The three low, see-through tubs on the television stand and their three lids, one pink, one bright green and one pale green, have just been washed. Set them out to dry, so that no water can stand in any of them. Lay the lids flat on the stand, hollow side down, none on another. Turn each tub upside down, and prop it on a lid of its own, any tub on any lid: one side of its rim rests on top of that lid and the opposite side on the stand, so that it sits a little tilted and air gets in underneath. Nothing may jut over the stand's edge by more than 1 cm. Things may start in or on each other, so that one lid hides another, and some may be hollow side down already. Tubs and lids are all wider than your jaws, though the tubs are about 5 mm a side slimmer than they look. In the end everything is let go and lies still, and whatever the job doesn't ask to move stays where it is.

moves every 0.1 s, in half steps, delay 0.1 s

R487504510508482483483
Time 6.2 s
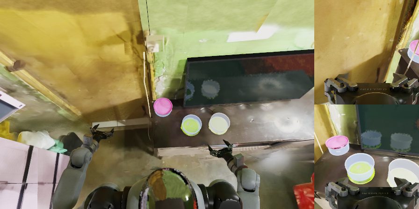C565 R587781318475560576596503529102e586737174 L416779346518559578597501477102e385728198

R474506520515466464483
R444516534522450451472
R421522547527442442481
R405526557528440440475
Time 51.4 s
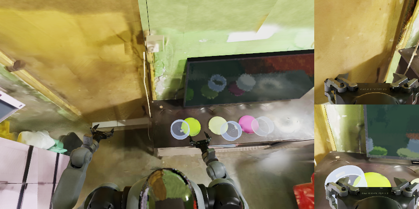C565 R565800339482547587598500520101e607742191 L416779346518559578597501477102e385728198

hold
hold
hold
hold
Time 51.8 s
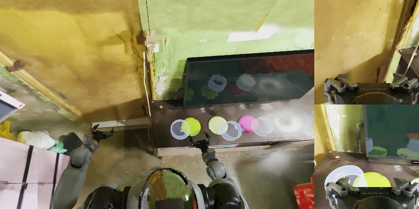C565 R565800339483547587598500520101e607742191 L416779346518559578597501477102e385728198

hold
hold
hold
hold
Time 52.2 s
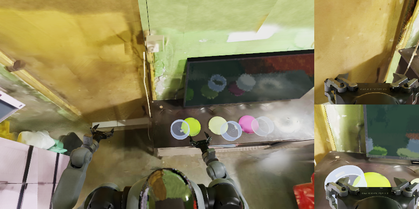C565 R565800339483547587598500520101e607742191 L416779346518559578597501477102e385728198

done
